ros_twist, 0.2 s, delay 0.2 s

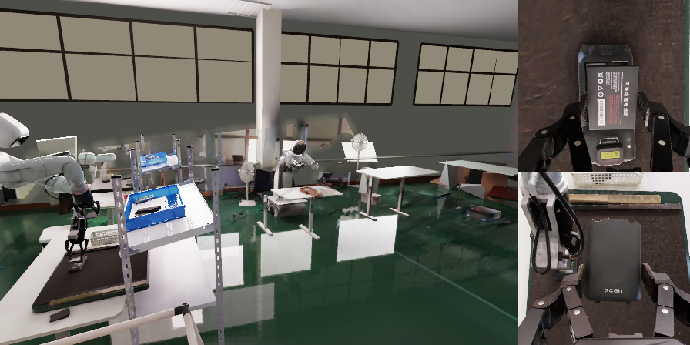R 455 34 376, -2 58 -82, 100 4 1, 60. L 323 108 85, -8 -33 -94, -100 0 9, 51. Camera 898 -1632 938, 32 92 -21, 95 -33 0

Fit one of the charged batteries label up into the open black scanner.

right_twist: {linear: {x: 0.000, y: 0.000, z: 0.000}, angular: {x: 0.00, y: 0.00, z: 0.00}}
right_gripper: {position: 0.048}
left_twist: {linear: {x: 0.003, y: -0.006, z: -0.045}, angular: {x: 0.00, y: 0.00, z: 0.00}}
left_gripper: {position: 0.038}
